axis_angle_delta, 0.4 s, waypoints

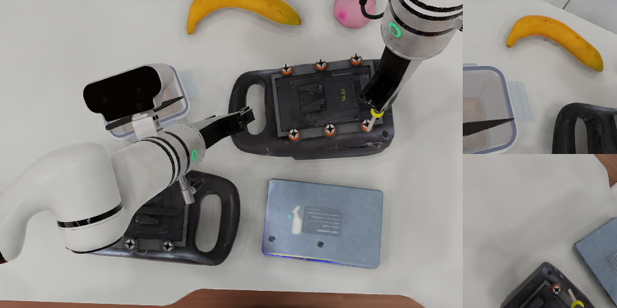R 359 -116 264, 1 -4 -100, -77 63 -3, 20. L 386 67 97, 52 -31 -80, 9 -91 41, 50. Camera 139 9 800, 27 7 -96, 2 -100 -7

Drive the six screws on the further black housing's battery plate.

right position: -0.1 -0.1 0.0; rotation: -0.62 0.70 0.36 0.3; gripper: 0.0
left position: 0.0 0.2 -1.6; rotation: 0.64 -0.71 -0.31 7.0; gripper: 5.0
